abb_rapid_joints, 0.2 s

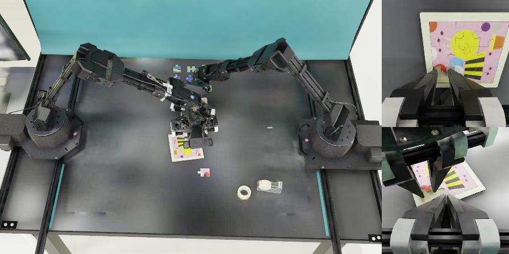R joints -28 49 -7 -117 -83 45, 41 11 15, -89 21 -41, 23 97 1, 0. L joints 1 35 -4 1 59 80, 13 -12 14, 1 1 -100, -18 98 0, 13. Camera -773 -23 1254, 56 1 -83, 3 -100 0
T_ROB_R: MoveAbsJ [-28.2,49.5,-6.5,-116.9,-83.4,45.0], vmax, fine, tool0;
T_ROB_R: g_MoveTo 0.0;
T_ROB_L: MoveAbsJ [0.8,35.1,-3.6,0.5,58.9,80.5], vmax, fine, tool0;
T_ROB_L: g_MoveTo 13.3;

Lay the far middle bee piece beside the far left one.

T_ROB_R: MoveAbsJ [-28.3,50.0,-6.2,-117.8,-82.6,45.4], vmax, fine, tool0;
T_ROB_L: MoveAbsJ [0.4,35.0,-3.4,0.5,58.3,80.1], vmax, fine, tool0;
T_ROB_L: g_MoveTo 0.0;
